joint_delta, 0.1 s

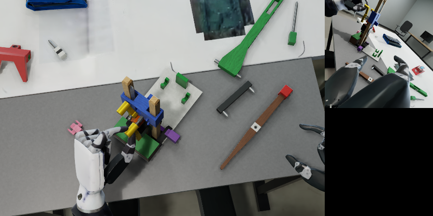R joints 7 -62 32 -25 5 -19 -44, 320 -249 177, 52 84 -16, 77 -38 51, 57, tips 21 83 175, 23 157 190, 2 93 123, -16 98 125, -34 101 121. L joints -11 23 -39 -20 32 5 46, 372 66 216, 56 -81 15, 40 42 82, 12, tips 10 95 168, 13 131 178, 20 94 118, 37 92 111, 53 94 119. Camera 182 26 1018, 27 -3 -96, -11 -99 0

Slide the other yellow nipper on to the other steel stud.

R500500500500500500500501t500500500r500500500 L497493500506502500503488t500500500i500500500
